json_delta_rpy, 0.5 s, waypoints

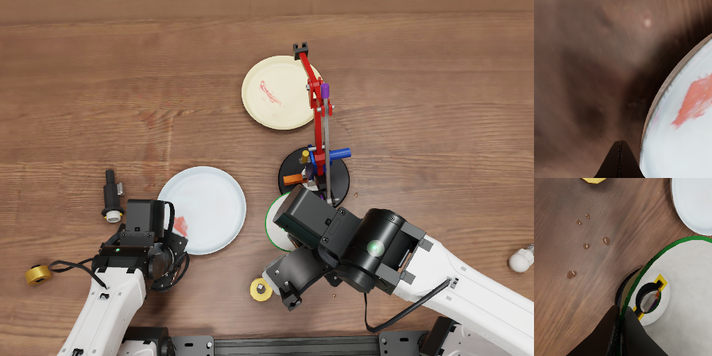R 170 -23 193, 22 19 -96, 74 61 29, 4. L 184 230 31, 22 -7 -97, 88 -41 23, 0. Camera 36 40 917, 32 1 -95, -2 -100 -1

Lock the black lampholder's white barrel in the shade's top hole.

{"right": {"position": {"x": -0.1, "y": 0.1, "z": -0.2}, "rotation": {"roll": 0.0, "pitch": 0.1, "yaw": 0.0}, "grip": 0.00}, "left": {"position": {"x": -10.0, "y": -1.3, "z": -11.5}, "rotation": {"roll": -1.0, "pitch": 1.7, "yaw": -1.0}}}
